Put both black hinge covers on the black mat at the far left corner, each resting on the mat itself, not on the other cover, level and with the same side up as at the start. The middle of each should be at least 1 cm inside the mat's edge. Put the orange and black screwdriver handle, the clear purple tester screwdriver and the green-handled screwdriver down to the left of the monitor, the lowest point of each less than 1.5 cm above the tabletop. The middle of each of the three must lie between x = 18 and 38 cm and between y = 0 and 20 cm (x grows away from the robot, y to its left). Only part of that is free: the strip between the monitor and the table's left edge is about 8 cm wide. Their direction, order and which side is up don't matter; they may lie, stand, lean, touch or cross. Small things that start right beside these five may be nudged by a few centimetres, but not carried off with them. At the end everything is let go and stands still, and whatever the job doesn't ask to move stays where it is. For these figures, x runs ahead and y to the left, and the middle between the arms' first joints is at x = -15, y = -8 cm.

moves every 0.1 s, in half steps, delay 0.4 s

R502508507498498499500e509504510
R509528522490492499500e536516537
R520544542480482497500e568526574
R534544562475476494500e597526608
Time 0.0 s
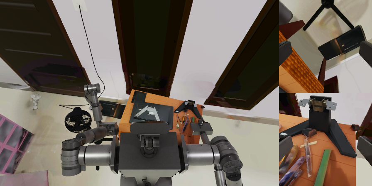C557 R612823396498538592600500502080e628797247 L405819412502600499426502567080e428794358

R549528573473472491500e613516629
R562502574474468489500e617500636
R570474568478468490500e610480630
R570452555484472492500e597468613
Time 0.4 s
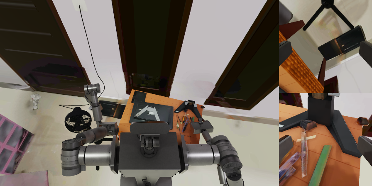C557 R615832402488551585599501513080e639799259 L405819412502600499426502567080e428794358

R563448540490480492500e573464584
R542460525494488494500e544474551
R518482510e518488521
R505496504
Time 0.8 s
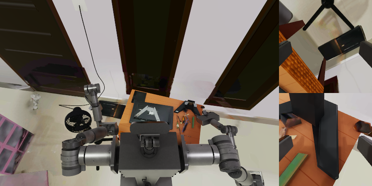C557 R626830414472567569593501536080e658798282 L405819412502600499426502567080e428794358

hold
hold
hold
R503508505498498499500e501500509
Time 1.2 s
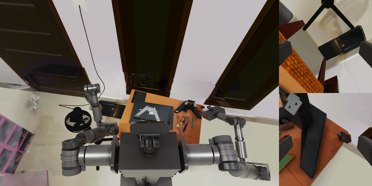C557 R631824417470569566591500541080e666794291 L405819412502600499426502567080e428794358

R512522521491490495500e506500540
R525532538486482491500e512494578
R538524551485478489500e517486599
R546514551483478488500e519478601
R544500546486482491500e516474590
R531492534493490496500e512480559
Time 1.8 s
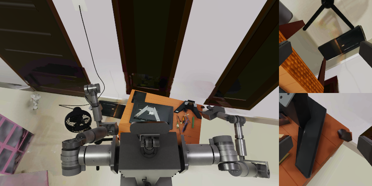C557 R634830420468574559588500548080e667793299 L405819412502600499426502567080e428794358

R514492515e505490523
R505498504
R502502501
hold
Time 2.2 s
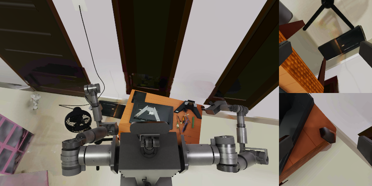C557 R642832427466582546581500559080e670790314 L405819412502600499426502567080e428794358

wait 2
R496510501500498500466
R491518503500496500466
R487524502500496500484
R487524502
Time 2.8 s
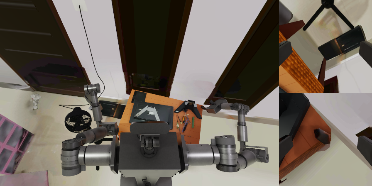C557 R642832428466582546581500559080e671790316 L405819412502600499426502567080e428794358

R488524504498498499500
R487524506498496499500
R487524508
R489522509
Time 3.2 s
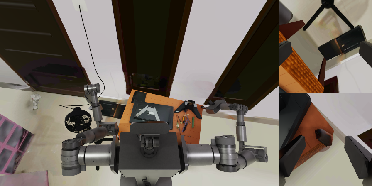C557 R640835429465582546579499561047e669791316 L405819412502600499426502567080e428794358

R490518509
R490516509
R493514508
R494512506
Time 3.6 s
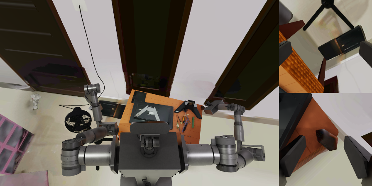C557 R638840430465582544578500563047e667793318 L405819412502600499426502567080e428794358

R497506503
hold
R498500499500500500478
R500500500500500500478
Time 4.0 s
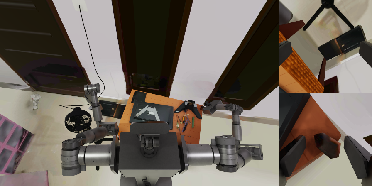C557 R637843431465582544578500563047e666794319 L405819412502600499426502567080e428794358

R500500500500500500492
R500500500500500500495
R500500500500500500495
R500500500500500500495
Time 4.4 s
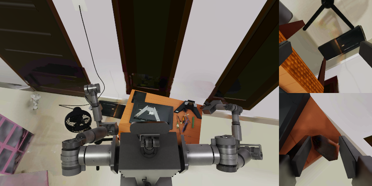C557 R637843431464582544578500563030e665794319 L405819412502600499426502567080e428794358

R500490500500500500505
R500480500
R500474500
R501472503
R501472503
R502472501
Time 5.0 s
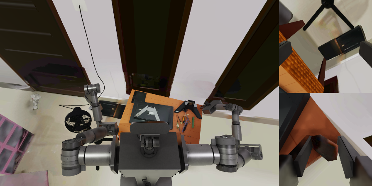C557 R637842431464582544578500563030e666793319 L405819412502600499426502567080e428794358

R502472501
R502472501
R499470502
R499470502
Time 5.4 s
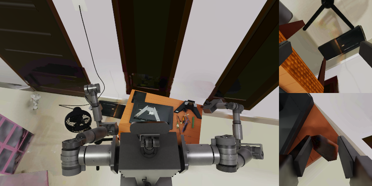C557 R636838431465583543578500563030e667792320 L405819412502600499426502567080e428794358

R501472503
R502472501
R501482503
R501494503
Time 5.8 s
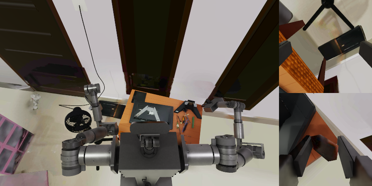C557 R636832431465583543578500563030e668791321 L405819412502600499426502567080e428794358

hold
hold
hold
R484488509e494502513
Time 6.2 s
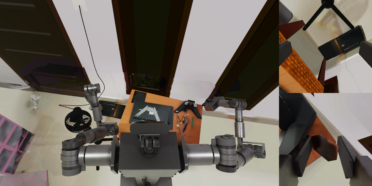C557 R636828431465583544578500563030e668790323 L405819412502600499426502567080e428794358

R449460531499500502500e479500550
R411424557e461496590
R394396570e451486614
R402390566e452476611
R433418547504500499500e468478578
R471462522e485488533
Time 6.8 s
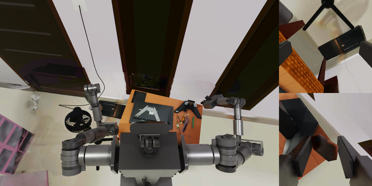C557 R628821437465583543579502562030e665789332 L405819412502600499426502567080e428794358

R492490506
hold
hold
hold
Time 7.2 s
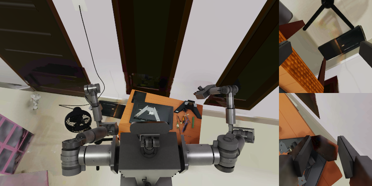C557 R614805446464582545579500562030e658786347 L405819412502600499426502567080e428794358

R489504507e492502504
R456520523498502506500e470508520
R409538543494506511500e440516539
R362554559492508512500e407518557
R315560567490506511500e380514569
R275564561488504511500e355506574
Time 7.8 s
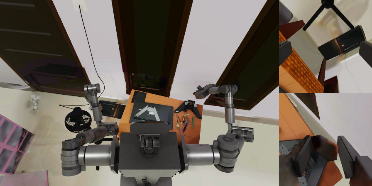C557 R611807448464582544579502561030e653787350 L405819412502600499426502567080e428794358

R248560548492502506500e338498568
R231552530e328488558
R227540509499496497500e324476546
R236528489503494492500e327464532
